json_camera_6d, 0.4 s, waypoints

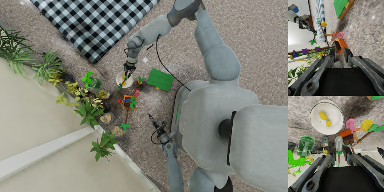R -132 -151 1055, -27 63 73, 88 47 -8, 20. L 47 155 1066, -47 -69 55, 35 43 83, 23. Camera 1251, -1 -6 -100
{"right": {"position": [-0.132, -0.151, 1.055], "rotation": [0.393, -0.620, 0.679, 0.880, 0.469, -0.081], "gripper": 0.020}, "left": {"position": [0.047, 0.155, 1.066], "rotation": [0.810, -0.585, -0.037, 0.347, 0.428, 0.834], "gripper": 0.023}}

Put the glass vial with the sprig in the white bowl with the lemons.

{"right": {"position": [-0.156, -0.146, 1.129], "rotation": [0.338, -0.616, 0.711, 0.894, 0.445, -0.039], "gripper": 0.000}, "left": {"position": [0.047, 0.155, 1.066], "rotation": [0.810, -0.585, -0.037, 0.347, 0.428, 0.834], "gripper": 0.024}}
